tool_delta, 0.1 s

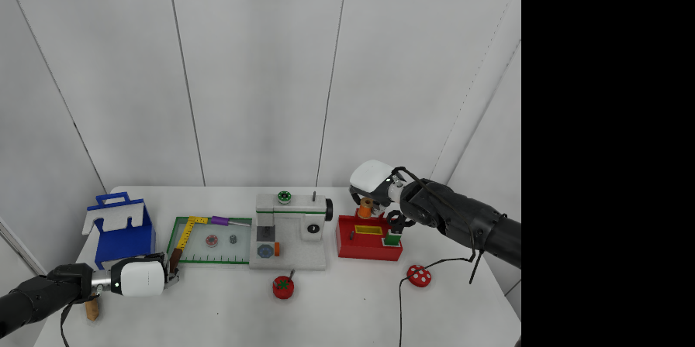R 270 631 562, 0 100 -2, -63 2 77, 30, tips -60 127 173, -54 180 166, -41 122 106, -58 127 97, -85 124 93. L -262 770 463, 14 64 76, 98 0 -18, 46, tips -5 119 188, -5 185 181, 5 124 115, 24 130 113, 45 130 116. Camera 828, -1 67 74, 100 1 0

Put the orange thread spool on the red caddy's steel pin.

R513499528499502499470t500500500i500500500l500500500 L500500500500500500498i500500500
